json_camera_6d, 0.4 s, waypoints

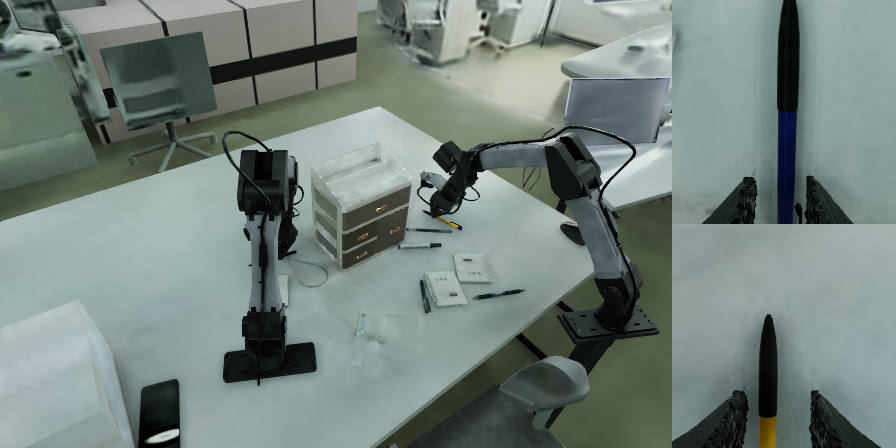R 311 -37 1298, -25 56 79, 67 -49 56, 33. L -158 81 1164, -12 91 40, -39 -41 82, 26. Camera 832, 0 -76 -65
{"right": {"position": [0.311, -0.037, 1.298], "rotation": [-0.698, -0.669, 0.255, 0.670, -0.485, 0.562], "gripper": 0.033}, "left": {"position": [-0.158, 0.081, 1.164], "rotation": [-0.914, 0.054, -0.402, -0.388, -0.412, 0.824], "gripper": 0.026}}

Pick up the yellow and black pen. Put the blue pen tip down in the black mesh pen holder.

{"right": {"position": [0.313, -0.026, 1.300], "rotation": [-0.708, -0.653, 0.270, 0.664, -0.483, 0.571], "gripper": 0.033}, "left": {"position": [-0.160, 0.084, 1.169], "rotation": [-0.914, 0.059, -0.402, -0.388, -0.423, 0.819], "gripper": 0.025}}
